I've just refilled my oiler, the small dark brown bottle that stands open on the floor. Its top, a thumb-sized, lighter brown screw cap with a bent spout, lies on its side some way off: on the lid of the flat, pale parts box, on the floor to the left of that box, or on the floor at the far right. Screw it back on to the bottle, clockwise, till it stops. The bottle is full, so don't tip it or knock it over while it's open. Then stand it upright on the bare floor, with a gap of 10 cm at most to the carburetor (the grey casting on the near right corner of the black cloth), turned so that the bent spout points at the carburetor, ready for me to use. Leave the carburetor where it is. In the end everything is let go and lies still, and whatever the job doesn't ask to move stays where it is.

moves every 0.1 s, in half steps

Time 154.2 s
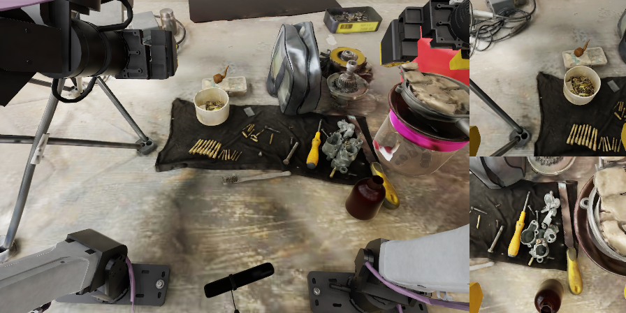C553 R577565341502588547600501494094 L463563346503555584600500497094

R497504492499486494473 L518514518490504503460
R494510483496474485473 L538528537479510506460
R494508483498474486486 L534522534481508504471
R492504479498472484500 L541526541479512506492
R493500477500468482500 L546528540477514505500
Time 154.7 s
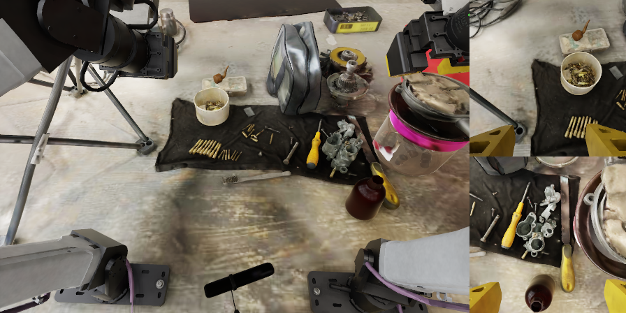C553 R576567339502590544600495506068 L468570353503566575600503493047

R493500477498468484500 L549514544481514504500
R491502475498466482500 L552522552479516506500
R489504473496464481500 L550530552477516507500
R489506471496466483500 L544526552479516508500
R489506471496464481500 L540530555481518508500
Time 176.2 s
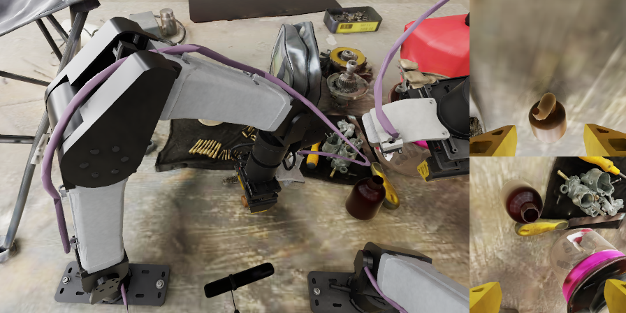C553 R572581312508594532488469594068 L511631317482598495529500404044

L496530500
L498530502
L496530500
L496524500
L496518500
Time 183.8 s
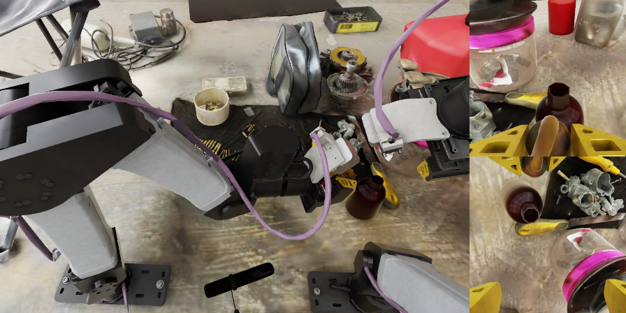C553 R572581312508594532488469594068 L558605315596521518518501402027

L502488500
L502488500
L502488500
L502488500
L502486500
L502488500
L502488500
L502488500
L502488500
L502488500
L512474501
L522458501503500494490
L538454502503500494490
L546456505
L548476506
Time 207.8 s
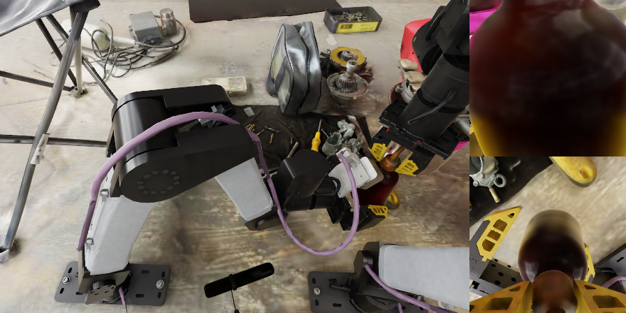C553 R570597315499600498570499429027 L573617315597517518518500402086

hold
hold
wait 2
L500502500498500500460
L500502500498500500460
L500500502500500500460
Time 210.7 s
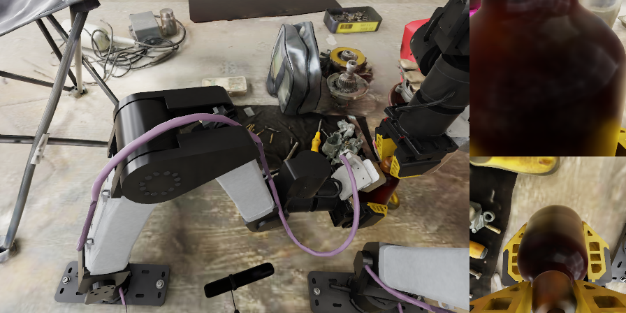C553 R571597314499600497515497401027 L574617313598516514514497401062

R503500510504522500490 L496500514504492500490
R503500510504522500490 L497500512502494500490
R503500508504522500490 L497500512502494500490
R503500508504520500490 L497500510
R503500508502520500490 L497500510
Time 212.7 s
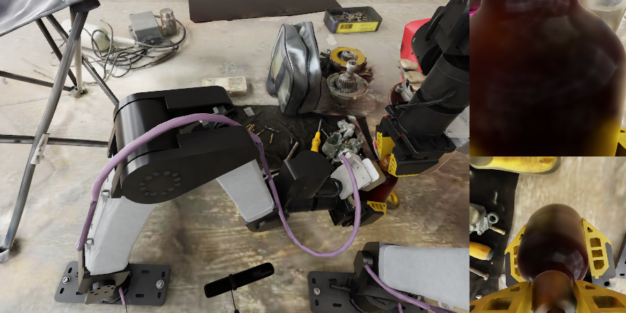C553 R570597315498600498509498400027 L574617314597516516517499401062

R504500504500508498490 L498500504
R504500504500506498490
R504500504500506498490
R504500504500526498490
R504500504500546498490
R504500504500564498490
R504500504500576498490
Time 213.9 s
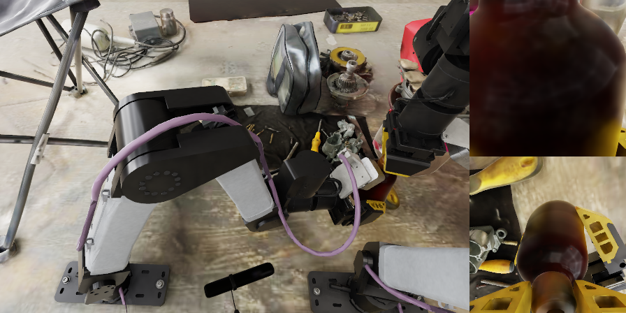C553 R570597316497600499473498404028 L574617315597516517518499402062

R506500501498506496490
R506500501
R506500499
R506500499
R506500501
R506500499
R506500499
R506500499
R506500499
R506500499
R506500501
R506500499
R506500499
R506500499
R506500501
R506500499
R506500499
R506500501
R506502499
R506502499
R506500499
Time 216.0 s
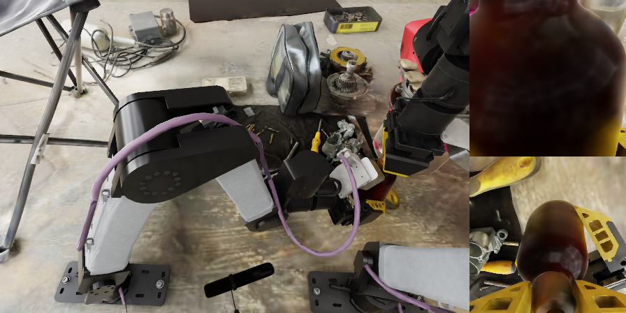C553 R570597316497600499471498404028 L574617315597516517518499402062

R506500499498500496525
R506500501498500496525
R504500500498496496521
R496502500498488502500 L509488489496506496490
R492504499500484504500 L512478485497508492490
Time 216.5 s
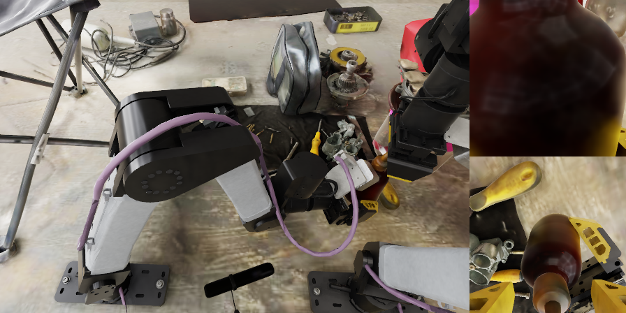C553 R572597316501600499464500407051 L572620317596520521521501402062

R490504501499482506500 L514476486497508492490
R488504501499482506500 L514476486497508492490
R488504501499482506500 L514474486497508492490
R488500501499466506500 L514474486497508492490
R488494501499452506500 L514474486497508492490
R488488501497438506500 L514474486497508492490
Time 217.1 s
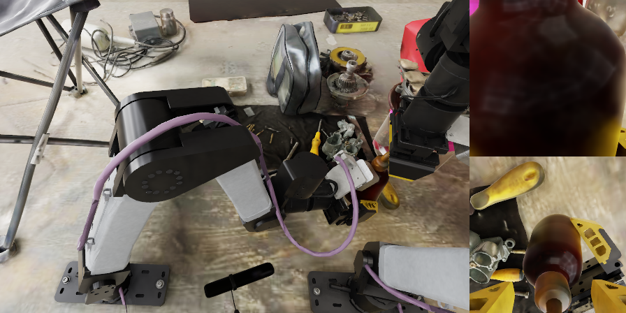C553 R573596316502600500468501405051 L572621317596520521521501402062

R486486498497430506500 L514474486497508492490
R487488494495426505500 L514474486497508492490
R485492492493424507500 L514474486497508492490
R485496492493438507500 L514474487499508492490
R485500494493452507500 L514474487499506492490
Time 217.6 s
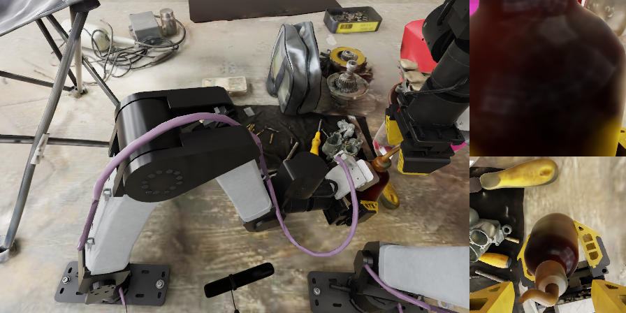C553 R573593316502600501494501400051 L572621317596520521521501402062

R485504494493464507500 L514474487497506492490
R486506496495470507500 L512474487497506492490
R486506496495472507500 L512474487497506492490
R486504498497474508500 L512474487499506492490
R486506498497474508500 L514474487499506492490
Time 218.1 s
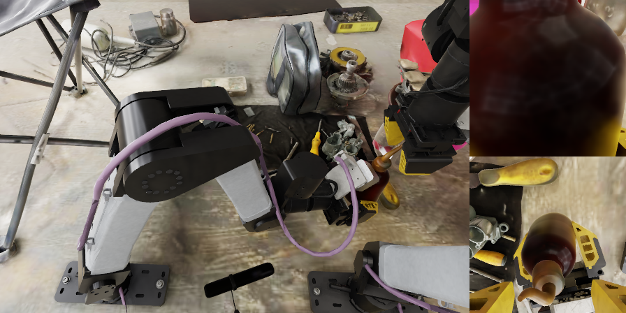C553 R573593316502600500498500400051 L572621317596520521521501402062

R486506498497474508500 L514474487499506492490
R486504498497476508500 L512474487497506492490
R486504498497476508500 L512474487497506492490
R486506498497476508500 L512474487497506492490
R486504498497476508500 L514474487499506492490
R486504498497476508500 L514474487499506492490
R484506498497476508500 L511474489499506492490
R484512498497462508500 L511474491499506492490
R482518500495446507500 L511474491499506492490
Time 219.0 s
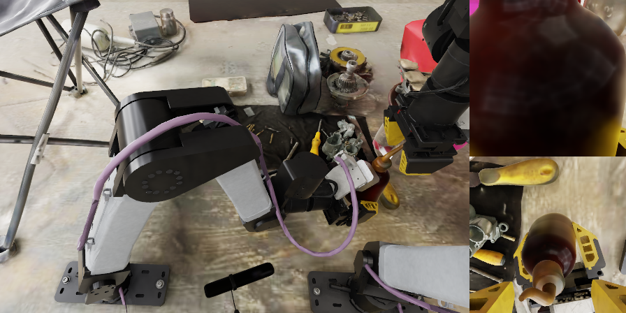C553 R573593316502600500501500400051 L572621316596520520520501402062

R482518500495448507500 L511474491499506492490
R480522500495444507500 L511474491499504492490
R480528500495440507500 L511474489499504492490
R480528502497444508500 L511474491499504492490
R479528504497438506500 L511474493499504492490
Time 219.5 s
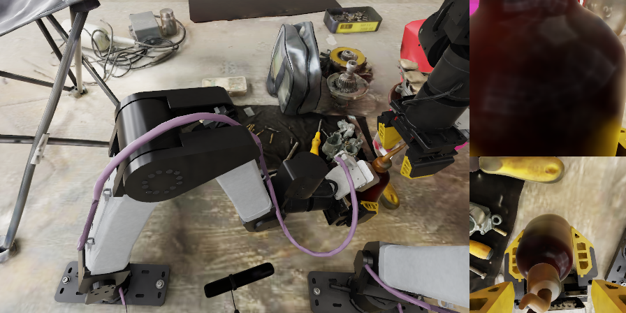C553 R572595316502600499519498402051 L572621316596520520520501402062

R479528506499434506500 L511474493499504492490
R479524504499440506500 L511474493499504492490
R482520502499452508500 L511474493499504492490
R482514502499462506500 L511474493499504492490
R482512500499468508500 L511474491499504492490
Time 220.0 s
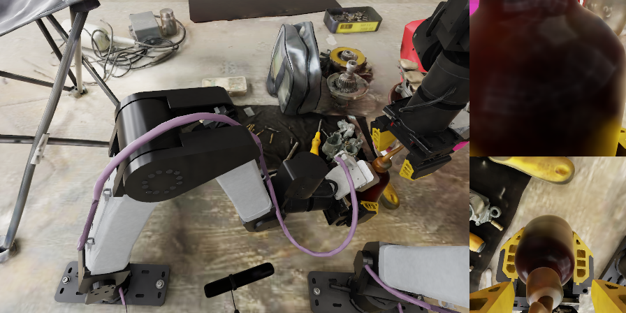C553 R572596316502600499533498406051 L572621316596520520520501402062

R482512500499470508500 L511474491499504492490
R482512500499472508500 L511474493499504492490
R482512500499472508500 L511474495499504492490
R482512500499474508500 L511474495499504492490
R482512500499474508500 L511476495499504492490
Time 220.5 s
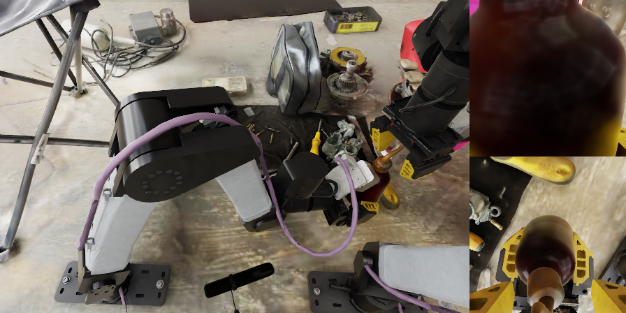C553 R572596316502600499535498406051 L572621316596520519520501402062

R482512500499474508500 L511476495499502492490
R482512500499474508500 L511476495499502492490
R482512500499474508500 L511476495499502492490
R482510500499476508500 L508476497499502492490
R484506500499480506500 L508476497499502492490
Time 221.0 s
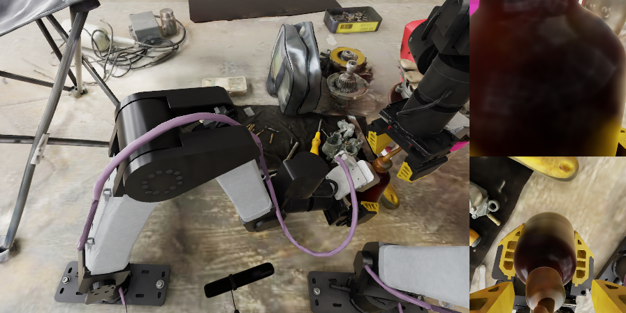C553 R571598316501600498540498408051 L572621316596520519519500402062

R490504501502486504500 L508476497499502492490
R492502501502488504500 L510476497499502492490
R494502499502490504500 L510476497499502492490
R494500499502490504500 L508476497499502492490
R494500499500490502500 L506478497501502494490
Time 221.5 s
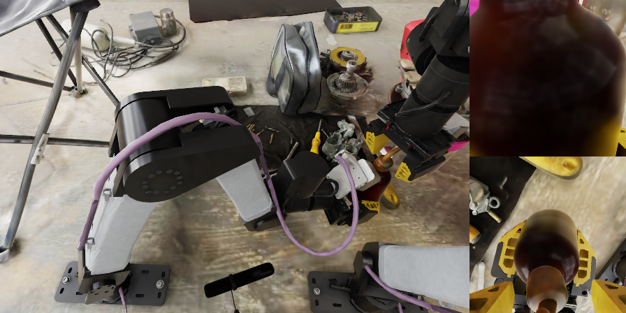C553 R570598316500600498542498409051 L572620316596520519520500402062

R494500499500490502500 L506480497501502494490
R494500499500492502500 L506480497501502494490
R496500500500492502500 L506480497501502494490
R496500500500492502500 L506480497501502494490
R496500500500492502500 L506480497501502494490
R496500500500492502500 L506480497501502494490
R496500500500492502500 L506482497501502494490
R496500500500492502500 L504484496
R496500500500492502500 L502486498
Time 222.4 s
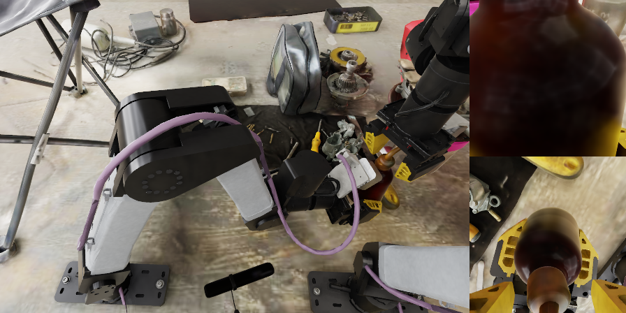C553 R570598316500600498543498410051 L573619316596519519519499402062

R496500500500494502500 L500488498
L502488498
L502488498
L500488498
L500488498
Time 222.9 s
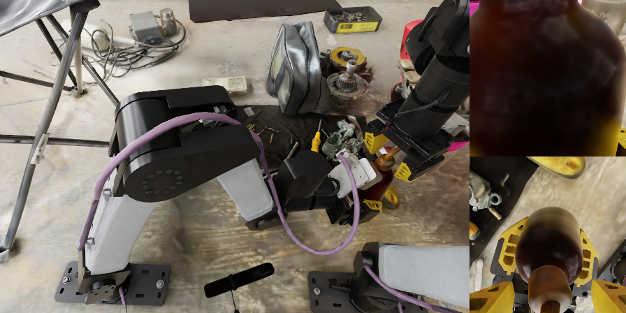C553 R570598316500600498545498411051 L573619316597519518519499402062

L502488498
L500488498
L500488498
L502488498
R500500498500500500460 L500488498
R500500498500500500460 L502488498
R500500498500500500467 L500488498
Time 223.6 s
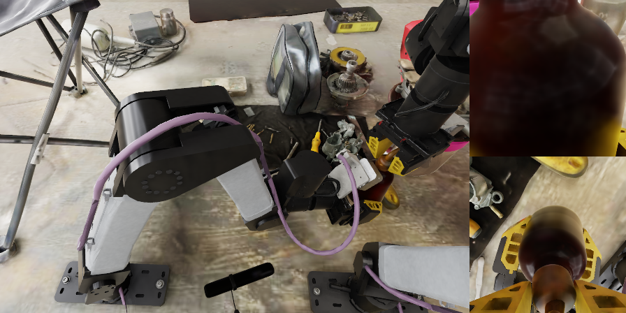C553 R569598317499600498545499411027 L573619316597519518518499402062

R500500496500500500473 L500488500
R500500496500500500473 L500488500
R500500496500500500473 L500488500
L500488500
L500488500
L500488500
L500490502
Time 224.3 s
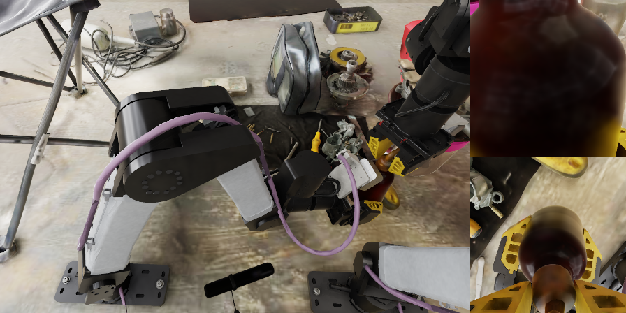C553 R569598316499600499545499411027 L573619315597518518518499402062

L500490502
L500490502
L500490502
L500490502
L500490502
L500490502
L500490502
L500492502
L500492502
L500492502500500498526
L500492502500500498526
L500492502500500498522
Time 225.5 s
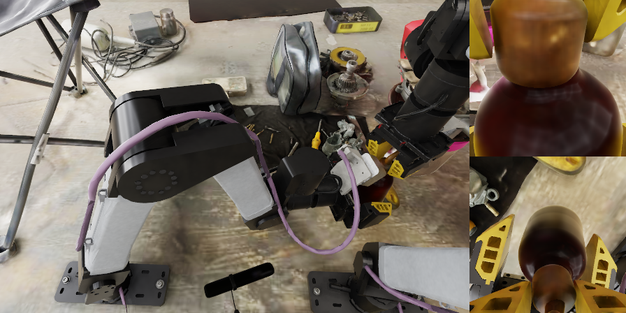C553 R569599315499600497546498411027 L574611316598510518518501402086

R501494506 L496528500497500510500
R503492508 L494568499491500521500
R503492508 L492586499491500527500
R503492508 L492588499491500529500
R503492510 L492590499491500529500
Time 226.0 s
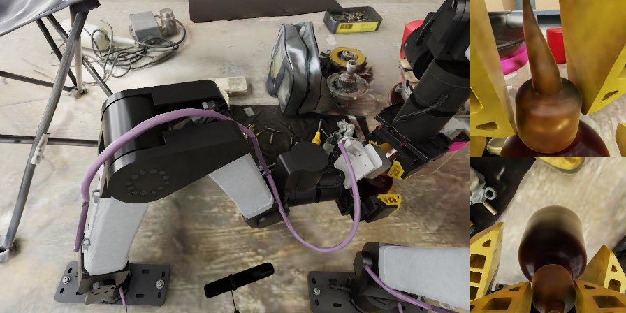C553 R569599315498600497546498411027 L574606316598503518518502402087

R503492510 L480590498489500529500
R503492510 L468588494489500529500
R503492508 L445586489488500531500
R503492510 L427582483488500531500
R501496510504490498490 L415572486491500529500
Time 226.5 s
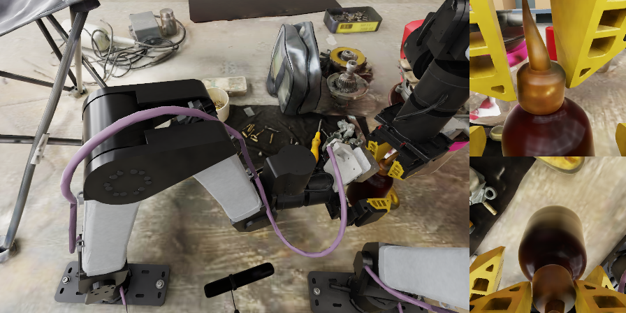C553 R569599315498600497547498412027 L568605314598504518518501402087

R501502510504478498490 L408562491491500527500
R501504510504472498490 L416564496491500529500
R503508510504466498490 L420556497491502529500
R501512508504464498490 L422550497488504531500
R501514506502464498490 L424556497488504533500
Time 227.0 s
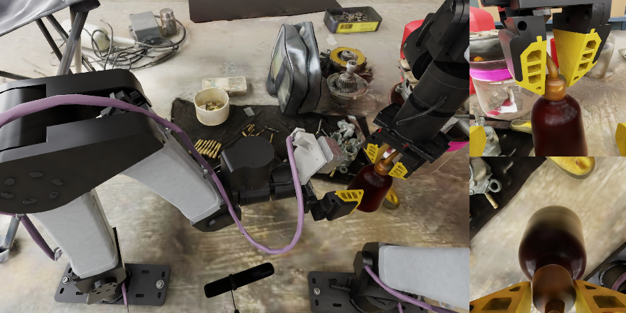C553 R569600315499600497561498421027 L552596314598499520520502402087

R499518506502458498490 L448580496486504537500
R499518508504452498490 L475608493483504540500
R499520508504446498490 L489628493481504544500
R499520510504444498490 L489630495481502544500
R499518510504442498490 L489628495483502544500
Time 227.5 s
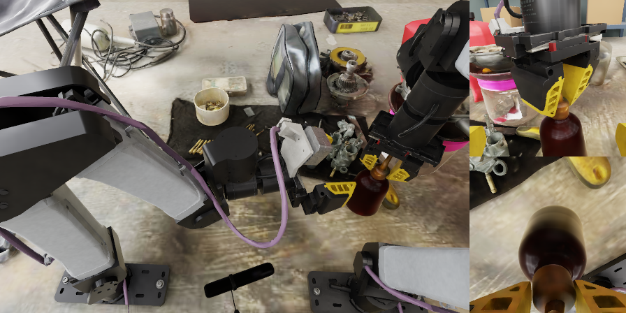C553 R569603315499600496581499441027 L549591314598497519519503402087

R499518510506442499490 L490626497483502542500
R499520510506442499490 L490624497483502542500
R499520508506442499490 L490622497483502542500
R499518510506442499490 L490622497483502542500
R499518510506440499490 L490622497483502542500
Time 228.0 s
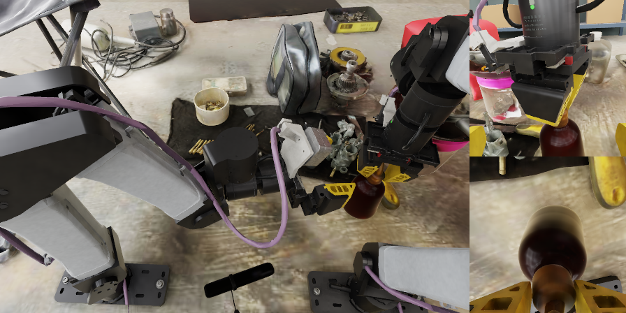C553 R568607315499600495596500472027 L549592313598497519519503402087

R499518510506442499490 L490620497483502540500
R499520510506444499490 L490620497483502540500
R499520510506460499490 L490614499483500538500
R499520510506476499490 L490606499486500537500
R501518510506488499490 L492602499486500535500
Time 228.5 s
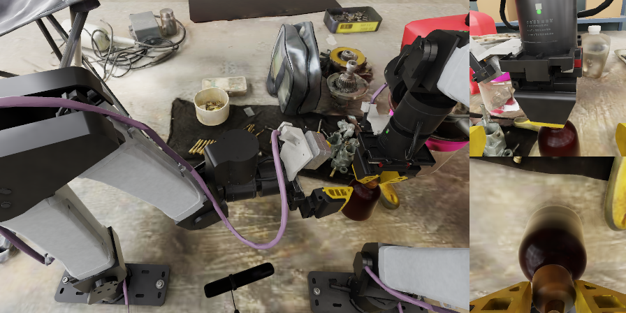C553 R568611315499600495600501497027 L549594313598500518518502402087

R501518510506494499490 L492602499486500535500
R501518508506496499490 L492600501486500535500
R501514508506498499490 L492600501486500535500
R501512508 L492600501486500535500
R501512508 L492600499486500535500
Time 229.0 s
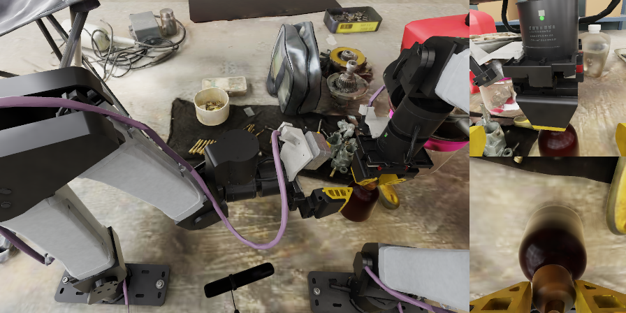C553 R568612315499600496600501499027 L549595313598501518518502402087

R501512506 L492598501486500535500
R501512506 L492590499486500531500
R501512506 L492576499489500527500
R501512506 L492572499489500525500
R501512506 L492572499489500525500
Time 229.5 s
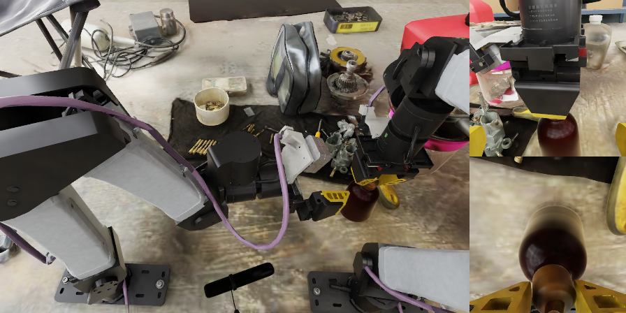C553 R568612315499600497600501499027 L549598313598505518518502402087

R501512506 L492572499489500525500
R501512508 L492572499489500525500
R501512508 L492572499489500525500
R501512508 L492572499489500525500
R501512506 L492564499491500523500
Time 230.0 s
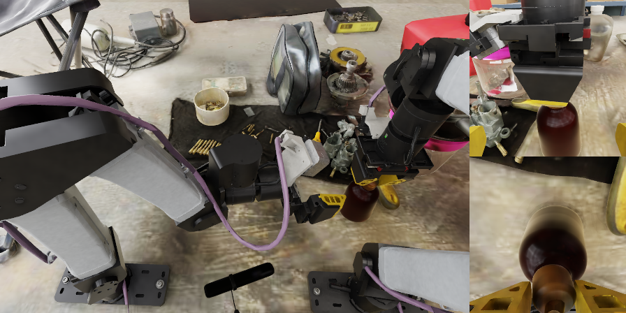C553 R568612315499600497600501499027 L548603313598510518518500402087

R501512508 L494544497494500517500
R501512508 L498524498497500510500
R501512508 L500514498497500506500
R501512506 L500512498
R501512506 L500512498
R501512506 L500512498
R501512508 L500510498
R501512508 L500510498
